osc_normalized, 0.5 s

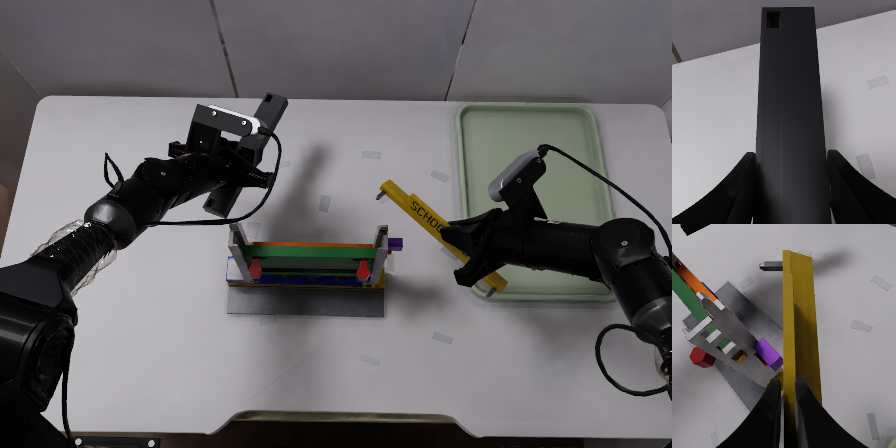R 309 -153 222, 37 67 -64, 73 -64 -25, 6. L 459 142 148, 62 -36 -69, -38 -91 14, 36. Camera 32 2 929, 37 0 -93, 2 -100 1

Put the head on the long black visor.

[0.000, 0.000, 0.000, 0.000, 0.000, 0.000, 1.00, -0.104, -0.262, 0.330, 0.023, -0.089, -0.556, 1.00]
